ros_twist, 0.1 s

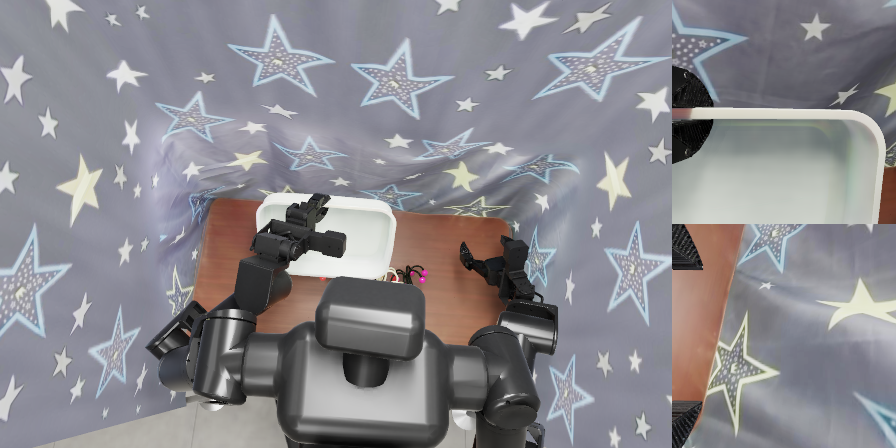R 372 -345 200, 79 19 -58, 23 -97 0, 105. L 398 98 357, 68 -35 -64, -68 0 -73, 7. Camera 3 49 1396, 31 1 -95, 6 -100 1

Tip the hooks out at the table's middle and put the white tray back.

right_twist: {linear: {x: 0.000, y: 0.000, z: 0.000}, angular: {x: 0.00, y: 0.00, z: 0.00}}
right_gripper: {position: 0.105}
left_twist: {linear: {x: -0.072, y: 0.104, z: -0.083}, angular: {x: -0.01, y: 0.47, z: 0.06}}
left_gripper: {position: 0.000}
